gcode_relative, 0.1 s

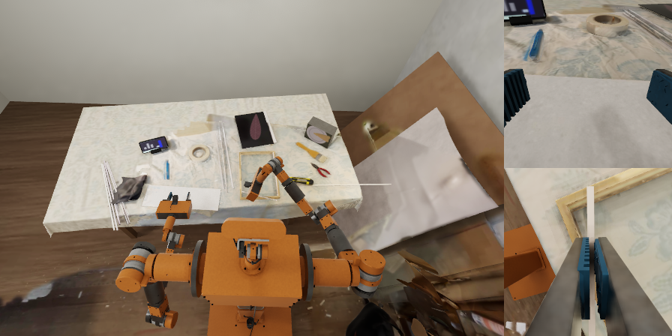R 491 18 59, 7 27 -96, 96 -28 -1, 3. L 456 397 75, 92 2 -39, 3 -100 2, 88. Camera -180 4 1348, 54 1 -84, 3 -100 1

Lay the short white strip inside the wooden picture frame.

T1 G91 G1 X3.9 Y-1.7 Z1.9 A-0.2 B0.1 C-0.9 S0.0
